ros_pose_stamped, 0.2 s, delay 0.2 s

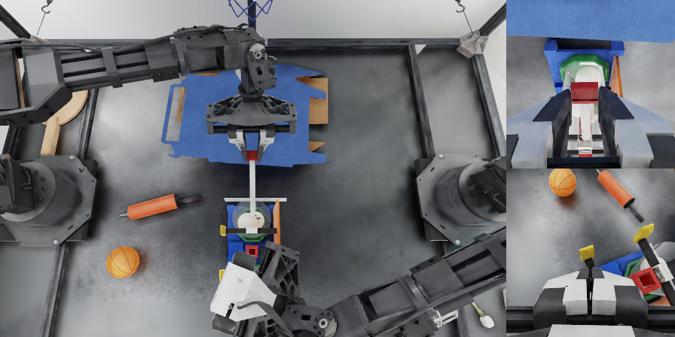R -161 33 145, 23 57 -79, 93 -35 2, 0. L 64 6 146, -44 0 -90, 1 -100 0, 20. Camera -127 0 688, 29 1 -96, 0 -100 -1
right_pose: {position: {x: -0.1613, y: 0.0334, z: 0.1450}, orientation: {x: -0.776, y: -0.540, z: -0.275, w: 0.178}}
right_gripper: {position: 0.0000}
left_pose: {position: {x: 0.0640, y: 0.0063, z: 0.1456}, orientation: {x: -0.974, y: -0.006, z: 0.227, w: 0.001}}
left_gripper: {position: 0.0197}

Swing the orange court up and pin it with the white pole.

right_pose: {position: {x: -0.1620, y: 0.0352, z: 0.1408}, orientation: {x: -0.777, y: -0.540, z: -0.269, w: 0.180}}
left_pose: {position: {x: 0.0495, y: 0.0064, z: 0.1433}, orientation: {x: -0.974, y: -0.004, z: 0.226, w: -0.002}}
left_gripper: {position: 0.0081}
